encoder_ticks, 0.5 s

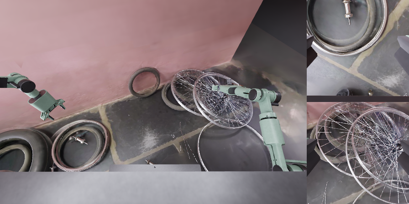R joints 108 -87 -69 -81 13 53 -8, 727 -430 546, 73 0 -69, 1 -100 2, 75. L joints 39 34 1 -75 -87 44 -89, 569 608 475, 3 -2 -100, 85 -52 4, 75. Torso joints 413. Base. Camera 108 1 1277, 56 1 -83, 0 -100 -1
3275,1062,1266,1130,2192,2655,1954,75,2492,2436,2055,1194,1059,2553,1032,75,413,0,0,2048

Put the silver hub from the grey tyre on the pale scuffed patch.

3275,1062,1266,1130,2192,2655,1954,75,2472,2401,2100,1201,1004,2554,1004,75,413,0,0,2048
